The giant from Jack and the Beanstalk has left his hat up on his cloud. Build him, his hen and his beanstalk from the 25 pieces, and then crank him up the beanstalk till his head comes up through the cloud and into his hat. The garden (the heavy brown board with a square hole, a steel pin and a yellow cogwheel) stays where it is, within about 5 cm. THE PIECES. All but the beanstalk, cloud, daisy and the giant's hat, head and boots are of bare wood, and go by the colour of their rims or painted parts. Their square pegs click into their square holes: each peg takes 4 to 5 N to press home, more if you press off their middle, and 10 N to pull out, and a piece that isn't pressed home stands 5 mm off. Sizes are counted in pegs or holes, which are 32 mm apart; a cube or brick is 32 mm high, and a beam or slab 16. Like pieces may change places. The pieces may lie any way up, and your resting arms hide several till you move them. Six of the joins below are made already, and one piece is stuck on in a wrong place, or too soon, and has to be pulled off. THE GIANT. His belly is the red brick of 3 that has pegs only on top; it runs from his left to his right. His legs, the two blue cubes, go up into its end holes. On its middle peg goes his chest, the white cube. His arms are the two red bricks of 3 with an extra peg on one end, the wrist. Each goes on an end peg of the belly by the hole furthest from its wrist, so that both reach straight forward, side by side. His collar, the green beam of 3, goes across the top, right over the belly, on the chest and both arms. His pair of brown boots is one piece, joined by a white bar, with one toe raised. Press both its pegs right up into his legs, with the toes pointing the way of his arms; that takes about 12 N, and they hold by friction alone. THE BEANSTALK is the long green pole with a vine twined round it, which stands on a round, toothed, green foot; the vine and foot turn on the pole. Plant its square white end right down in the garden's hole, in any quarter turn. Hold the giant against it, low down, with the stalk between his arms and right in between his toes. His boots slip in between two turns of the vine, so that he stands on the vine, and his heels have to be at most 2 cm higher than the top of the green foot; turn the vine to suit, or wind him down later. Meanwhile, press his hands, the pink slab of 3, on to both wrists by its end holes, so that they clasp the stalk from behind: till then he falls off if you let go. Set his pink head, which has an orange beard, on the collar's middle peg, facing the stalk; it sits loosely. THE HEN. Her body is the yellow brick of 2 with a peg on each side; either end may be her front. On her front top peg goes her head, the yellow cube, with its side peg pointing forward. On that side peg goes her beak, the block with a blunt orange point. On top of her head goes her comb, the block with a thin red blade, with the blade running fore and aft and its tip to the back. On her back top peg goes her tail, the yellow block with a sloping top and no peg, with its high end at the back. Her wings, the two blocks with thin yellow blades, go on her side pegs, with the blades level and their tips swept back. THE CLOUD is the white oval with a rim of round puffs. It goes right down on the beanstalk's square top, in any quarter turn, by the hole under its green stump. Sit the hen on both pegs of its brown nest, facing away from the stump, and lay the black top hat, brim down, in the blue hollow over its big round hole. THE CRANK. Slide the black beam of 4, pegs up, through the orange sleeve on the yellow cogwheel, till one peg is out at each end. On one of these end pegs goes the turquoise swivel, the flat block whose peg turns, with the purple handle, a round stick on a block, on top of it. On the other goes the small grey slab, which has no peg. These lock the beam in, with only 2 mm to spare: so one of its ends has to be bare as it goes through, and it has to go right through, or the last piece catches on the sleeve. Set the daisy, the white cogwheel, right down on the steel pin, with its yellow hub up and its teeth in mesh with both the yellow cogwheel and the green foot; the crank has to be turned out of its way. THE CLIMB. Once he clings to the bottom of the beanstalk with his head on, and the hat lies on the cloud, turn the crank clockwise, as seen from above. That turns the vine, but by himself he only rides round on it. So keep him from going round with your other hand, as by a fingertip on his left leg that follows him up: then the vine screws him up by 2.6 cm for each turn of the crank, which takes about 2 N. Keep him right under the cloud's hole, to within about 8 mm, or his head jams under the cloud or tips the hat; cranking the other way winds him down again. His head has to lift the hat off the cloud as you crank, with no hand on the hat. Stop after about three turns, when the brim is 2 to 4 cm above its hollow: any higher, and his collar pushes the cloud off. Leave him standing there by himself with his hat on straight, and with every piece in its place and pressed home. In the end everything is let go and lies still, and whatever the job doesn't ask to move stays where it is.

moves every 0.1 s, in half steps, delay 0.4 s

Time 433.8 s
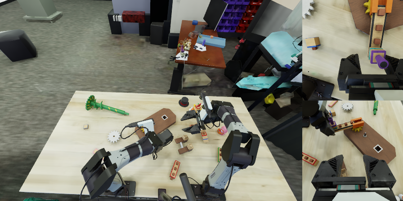C551 R550677343413549504504499600058 L500703319484592537596505528059

L527464545555490495500
L523470544545490494500
L522474539538492492500
L521476537534494491500
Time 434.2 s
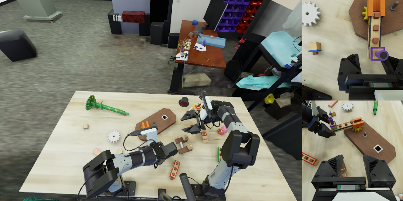C551 R550677343413549504504499600058 L500703319478578559596506528059

L524478534530496490500
L524482532527496491500
L526482532527496491500
L526478534527496491500
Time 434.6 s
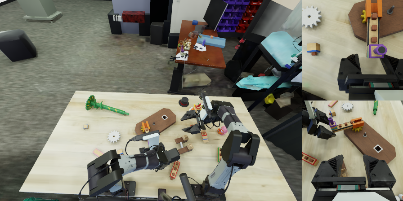C551 R550677343413549504504499600058 L500703319476572565595506529059

L523474536527496491500
L523472538526496489500
L520470539526496489500
L520472539526496491500
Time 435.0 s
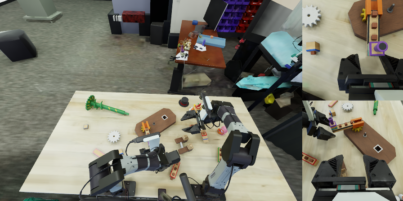C551 R550677343413549504504499600058 L501705318475571566596506529059

L522470539526496491500
L522470539526496489500
L522470539526496489500
L522470539526496489500
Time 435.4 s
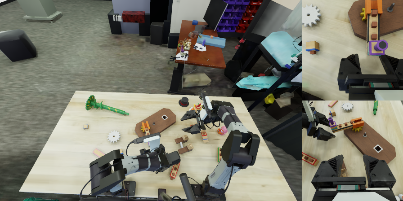C551 R550677343413549504504499600058 L501705318475570567596506529059

L522470539526496491500
L520470539526496491500
L519472535523496492500
L520472533521496491500
L518474532521496491500
L519474530521496491500
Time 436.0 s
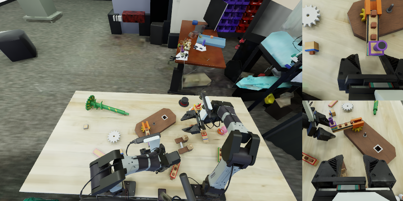C551 R550677343413549504504499600058 L501705319476570567596505529059

L519474530521496491500
L519474530521496491500
L518474532521496491500
L518474532521498493500
L517476528519498493500
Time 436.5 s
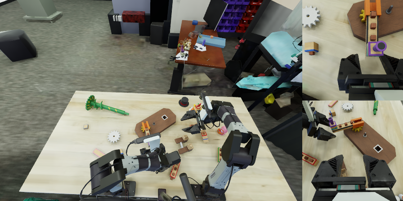C551 R550677343413549504504499600058 L501705319476569568596505529059

L516478525516498494500
L514478523514498494500
L514478523514498494500
L514478523514498494500
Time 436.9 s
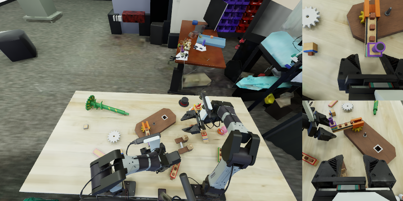C551 R550677343413549504504499600058 L502704320476568569595503530059

L515478521514498494500
L511476520512502495500
L508476517511506497500
L506474516509508496500
L501472513507510496500
L504472514507508496500
L506476514508504494500
L508482515508502494500
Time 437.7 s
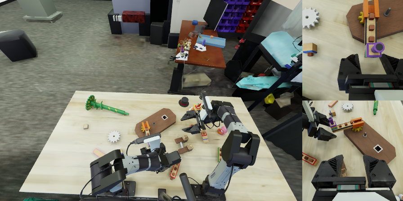C551 R550677343413549504504499600058 L502704320477568570596504529059

L508484515508500494500
L508484515508500494500
L508484515508500494500
L508484515508500494500
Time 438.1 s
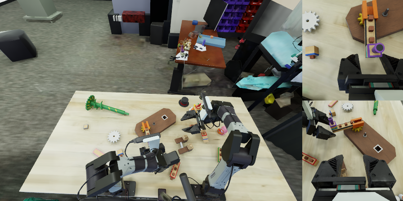C551 R550677343413549504504499600058 L501703320479567571597504525059

L508484515508500492500
L508484515508500492500
L508484515508500492500
L510482515508500492500
L510482515508498492500
L510482515508498492500
L510482515508498492500
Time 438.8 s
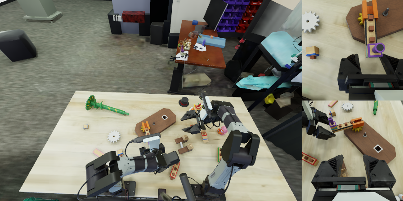C551 R550677343413549504504499600058 L501703320479567571597505524059

L510482515508498492500
L510482515508498492500
L510482515508498492500
L508482515508500494500
L507482512508500494500
L506486510507500498500
L504490507
L503492505
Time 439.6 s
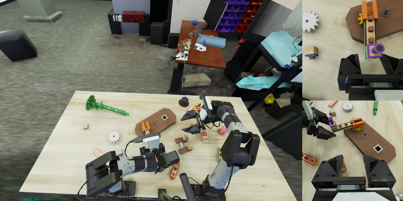C551 R550677343413549504504499600058 L501703320479567571597504525059

L503492505
L503492505
L503492505
L503492505
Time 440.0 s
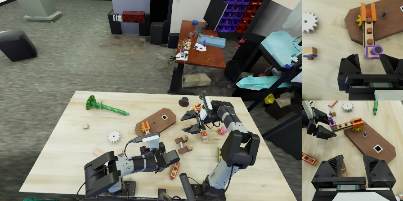C551 R550677343413549504504499600058 L502701321481567572597501525059

L503494505
L503494505
L501496502
hold
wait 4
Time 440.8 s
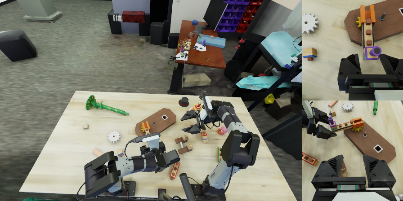C551 R550677343413549504504499600058 L502701322481566573597501525059

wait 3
L498504499498500501460
L500504500498500501460
L500504500498502501460
L498504499498500501469
L500504500498500499469
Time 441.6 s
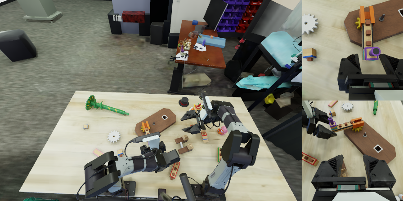C551 R550677343413549504504499600058 L502700322481565573597500525050

L500504500498500499469
hold
hold
hold
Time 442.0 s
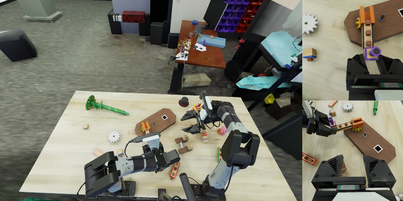C551 R550677343413549504504499600058 L502700322481565573597501525031

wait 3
L500502500
L502500501496498499490
L502498499492496498490
L503496497489494495490
L504494499491494495490
L504492499493494496490
L502496499495496496490
L501498496
L501498496
L501498496
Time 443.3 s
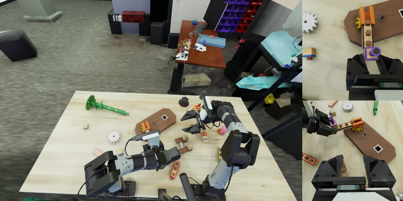C551 R550677343413549504504499600058 L503699323480568571596500527031

L501498496
L501498496
L501498496
L501498496
L501498496
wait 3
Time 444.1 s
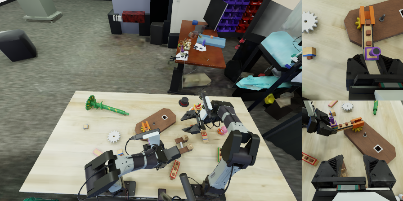C551 R550677343413549504504499600058 L503699323480569569596500528031

hold
hold
hold
L499500502
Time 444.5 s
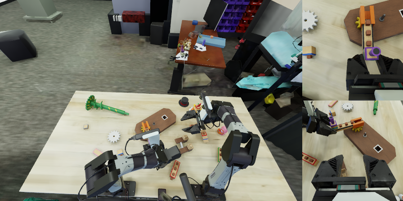C551 R550677343413549504504499600058 L503699322480570569596499529031

L499500504
L501500511
L502500515502500499490
L503500519
L504500522
L506502524
L505502526
L507502521
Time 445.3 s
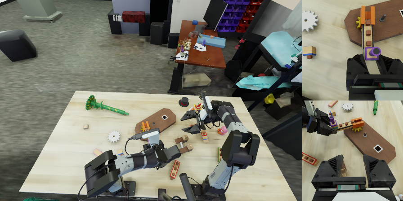C551 R550677343413549504504499600058 L503699323480570569596499529031

L507502521
L506502522
L505502526
L506502524
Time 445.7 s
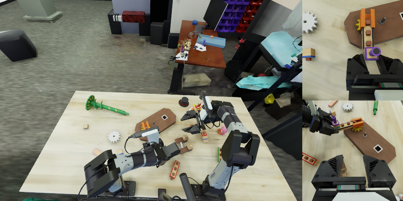C551 R550677343413549504504499600058 L503699325480570569595498530031

L504502524
L504502524
L501502525
L504502522
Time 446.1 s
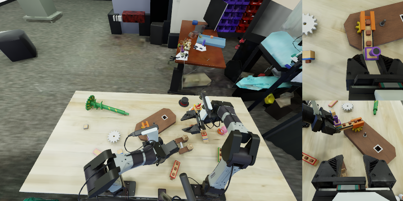C551 R550677343413549504504499600058 L502699328479570569595498530031

L504502522501504498490
L502502523
L501502525
L502502521
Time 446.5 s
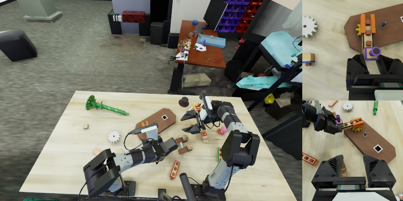C551 R550677343413549504504499600058 L501698330479570568595499530031

L503502519
L502502521
L502502523
L502502521
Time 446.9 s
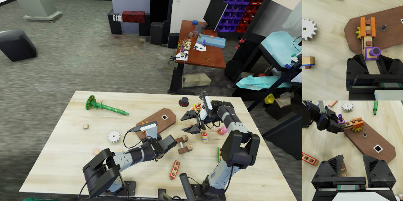C551 R550677343413549504504499600058 L500698332479570568595499530031

L502502521
L502502521
L501502525
L504502522
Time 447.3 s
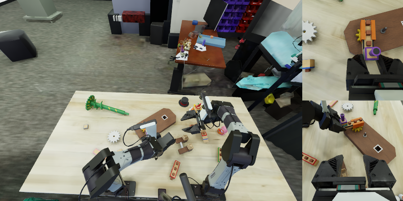C551 R550677343413549504504499600058 L500698335479570568595499530031

L502502521
L500502521502502501490
L497502524
L497502524
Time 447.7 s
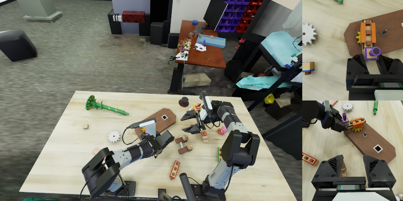C551 R550677343413549504504499600058 L499698337480571568595499530031

L495502524502498501490
L493502525
L494502523
L494502521
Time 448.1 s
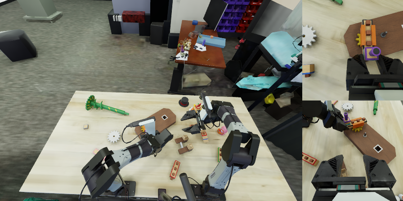C551 R550677343413549504504499600058 L498698339480571568596499529031

L497502520
L497502520504496499490
L497504520504496499490
L497502520504496499490
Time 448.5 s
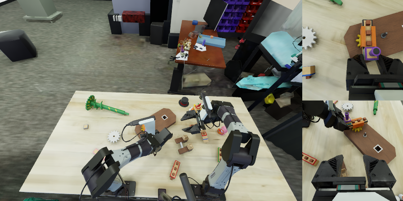C551 R550677343413549504504499600058 L498698339480571567596500529031

L497504520504496499490
L497504520504496499490
L497504520504496499490
L497504520504496499490
L497502520504496499490
L496502515
L498502506
L498502506
L500502506502494501490
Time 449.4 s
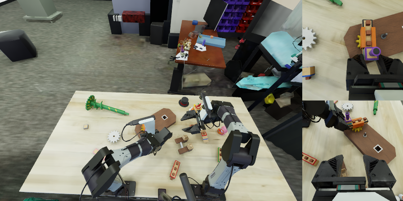C551 R550677343413549504504499600058 L498698341480571567596499529031

L502502507502490501490
L488502497498474506490
L477504487497458510490
L487502494498454506490
L498502501501456502490
L501502504502468501490
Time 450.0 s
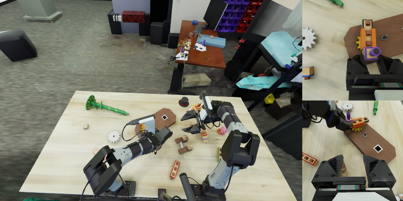C551 R550677343413549504504499600058 L498698341478571567595500532031

L505502505504476499490
L501502504504486499490
L499502504504492499490
L499500504504496499490
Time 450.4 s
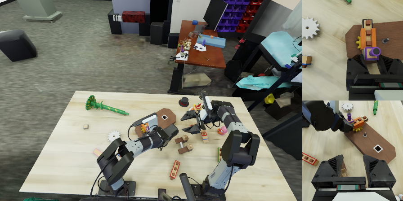C551 R550677343413549504504499600058 L500698342465572560587501550031

L499500504504496499490
L499502504504496499490
L501500504504496499490
L501502504504496499490
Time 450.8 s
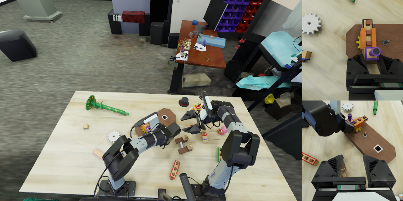C551 R550677343413549504504499600058 L500698342462572558584500555031

L501500504504496499490
L499500502502498499514
L500500500500500500506
L500500500500500500526
L499500496499502502517
L494500486496500505511
L485500479493500509500
L489490464489500509500
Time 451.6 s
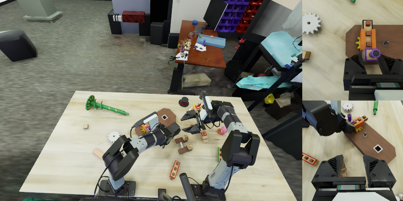C551 R550677343413549504504499600058 L500698343462572558583499556043

L498482449485502510500
L506468456483498501500
L512464464479494494500
L481460501475480487500
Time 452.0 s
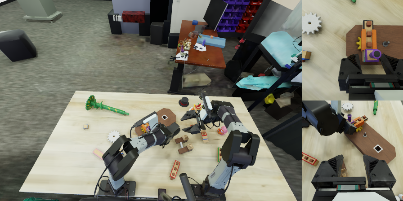C551 R550677343413549504504499600058 L499698343461572557583500556056

L452462530471470484500
L412468554471460484500
L396472558469462483500
L393474547470468481500
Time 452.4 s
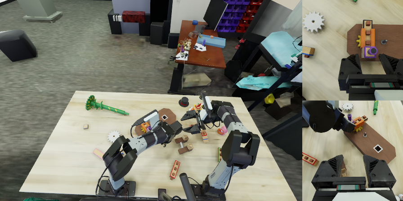C551 R550677343413549504504499600058 L502692341462575554581499558056

L397472542472470480500
L393472532477474477500
L394472529480476476500
L392484522482478474500
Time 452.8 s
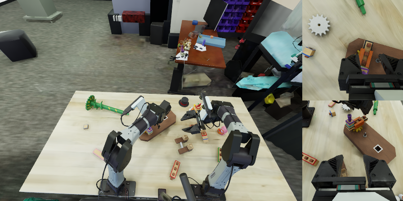C551 R550677343413549504504499600058 L488683356461583539563493578056

L392492522484478475500
L394522514480480476500
L395544510478480475500
L396564502475482472500
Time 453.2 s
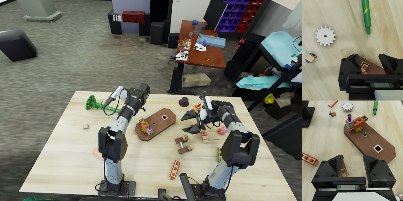C551 R550677343413549504504499600058 L466675367464589529543488590056

L395572496477482471500
L395572489480482469500
L398568486483482470500
L400566480486482469500
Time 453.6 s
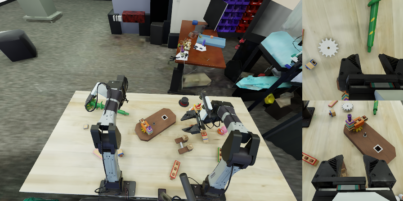C551 R550677343413549504504499600058 L443676373470593519524488596056

L402566472488482468500
L403566460491480466500
L403566452493480467500
L409564447494480471505
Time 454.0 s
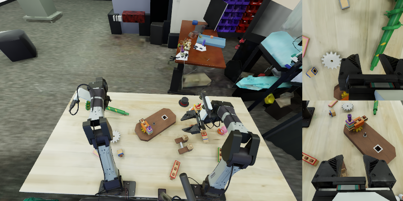C551 R550677343413549504504499600058 L419686372478597508505493600056

L411562446495482474505
L440550456495488480500
L464540467497494482500
L500524485497500487500
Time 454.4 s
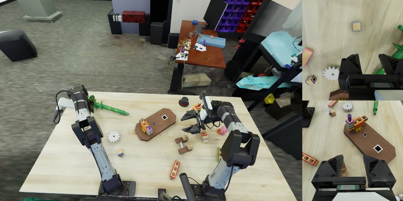C551 R550677343413549504504499600058 L396695366489599502487496599057

L523512500499506489500
L533508509499508489500
L533508509499508489500
L533508509499508489500
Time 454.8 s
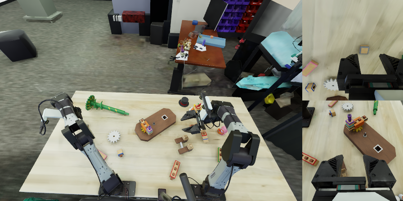C551 R550677343413549504504499600058 L379702357495600500474498597061

L533510507497508489500
L532510505496506491500
L532512505496506491500
L532512503496506491500
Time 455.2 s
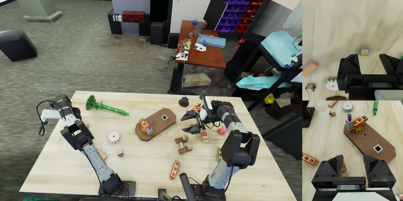C551 R550677343413549504504499600058 L378702357495600501474498597061

L532514505496506491500
L532514503496506491500
L532514503496506491500
L532512505496506491500
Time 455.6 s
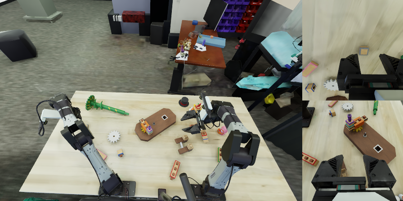C551 R550677343413549504504499600058 L378702357495600502475497597061

L531510507496506491500
L531508507498506491500
L531508507498506491500
L531510507496506491500
L531510507496506491500
L531510507496506491500
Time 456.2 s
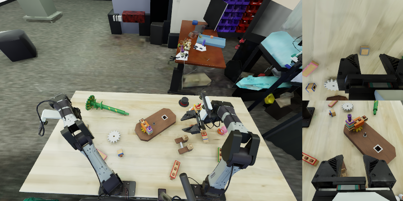C551 R550677343413549504504499600058 L379703357496600501474498597061

L532512505496506491500
L532514503496506491500
L530512504496506491500
L527512501496506491500
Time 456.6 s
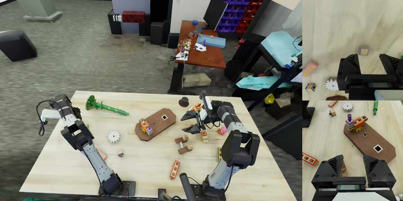C551 R550677343413549504504499600058 L378702357495600502475497597061

L525510501496504491500
L524512503496504493500
L522510502498504493500
L522510502498504493500
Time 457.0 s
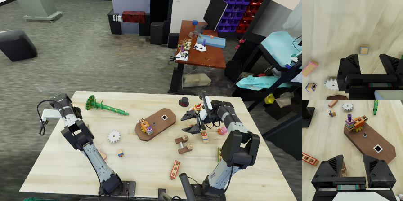C551 R550677343413549504504499600058 L379702358496600501475498597061

L522510502498504493500
L522518502498504493500
L522526502498504493500
L518538511502504494500
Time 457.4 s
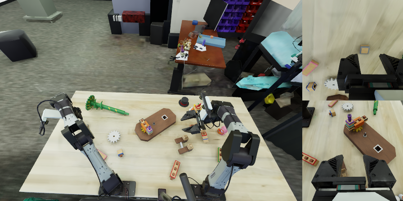C551 R550677343413549504504499600058 L380702358497600501475498597061

L511536520506504500500
L505528528510506503500
L508516525510504503500
L509504521510504503500
L515502513506504500500
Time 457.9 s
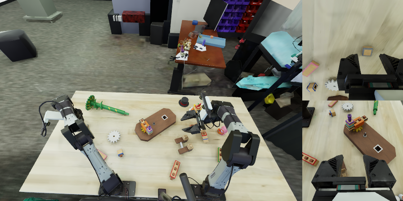C551 R550677343413549504504499600058 L381708356499600498475501597061

L518498509504504499500
L516490511506504500500
L518490509504504499500
L522492504503504497500
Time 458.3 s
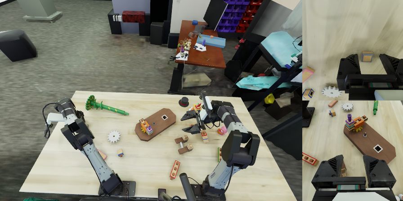C551 R550677343413549504504499600058 L380714357499600499475501597061

L521488506503504497500
L521486506505504497500
L521486506505504497500
L521486506505504497500
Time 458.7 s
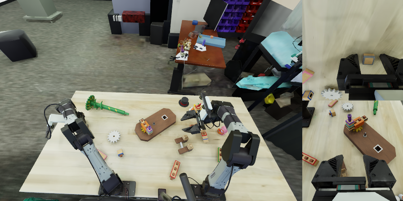C551 R550677343413549504504499600058 L380717357499600498475502597061

L521486506503504497500
L521486506503504497500
L521486506503504497500
L521486506503504497500
